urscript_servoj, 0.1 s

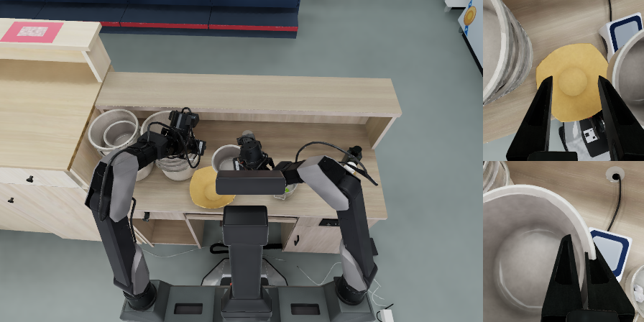R joints 52 113 -71 -17 -30 11, 404 0 261, 76 29 -58, 30 -95 -8, 8. L joints -26 99 -85 27 4 -2, 415 155 313, 52 -28 -80, -36 -93 9, 36. Camera -154 16 1130, 52 -1 -85, -2 -100 0
servoj([0.9041, 1.9788, -1.2454, -0.2943, -0.5265, 0.1918]) # right
rq_move(235) # right
servoj([-0.4512, 1.7197, -1.4886, 0.4648, 0.0680, -0.0378]) # left
rq_move(168) # left

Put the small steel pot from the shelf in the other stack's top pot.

rq_move(255) # right
servoj([-0.4991, 1.7342, -1.4996, 0.4603, 0.0817, -0.0311]) # left
rq_move(166) # left
